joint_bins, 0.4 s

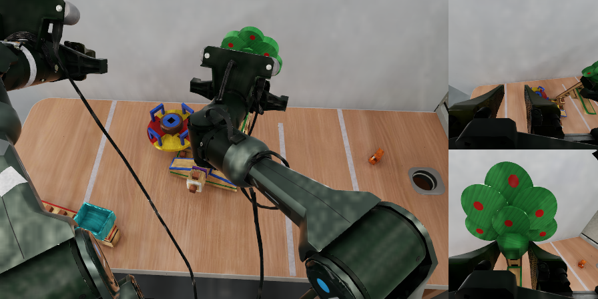R joints 39 83 -54 -81 50 102, 383 -44 250, 92 -20 -35, -22 -98 0, 46. L joints 33 72 -73 -42 57 51, 341 238 323, 82 -12 -56, -13 -99 3, 38. Camera -112 -31 712, 58 3 -81, 6 -100 0

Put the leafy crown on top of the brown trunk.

128 128 128 128 128 128 0 128 128 128 128 128 128 98
